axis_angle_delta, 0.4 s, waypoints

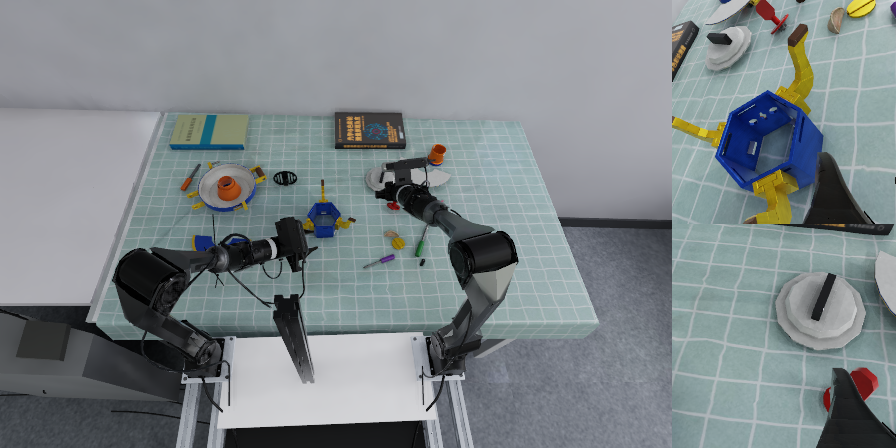R 447 -200 131, 72 6 -69, 12 -99 4, 29. L 279 45 109, 49 -69 -53, -85 -23 -48, 37. Camera -194 -8 968, 52 -2 -85, -1 -100 2

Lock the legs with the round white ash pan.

right position: 6.4 3.1 -4.6; rotation: 0.14 0.58 -0.80 28.5; gripper: 3.0
left position: 0.0 0.0 0.0; gripper: 3.8
